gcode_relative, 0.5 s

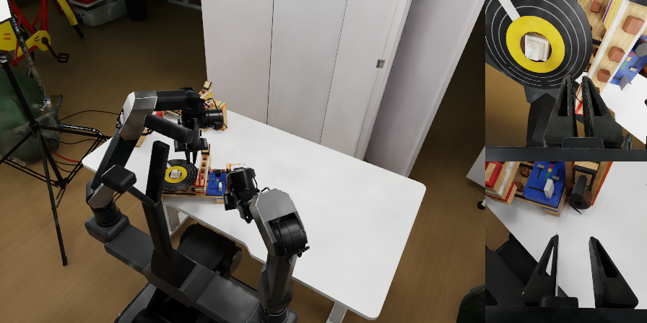R 204 -88 134, 54 54 -65, 71 -71 0, 31. L 236 117 160, -6 7 -100, 67 -73 -9, 13. Camera -457 -517 1042, 61 38 -69, 53 -85 0

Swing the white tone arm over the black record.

T1 G91 G1 X0.0 Y0.0 Z0.0 A0.0 B0.0 C0.0 S29.5
T2 G91 G1 X-2.4 Y-29.8 Z13.1 A1.0 B-7.4 C-8.2 S13.4
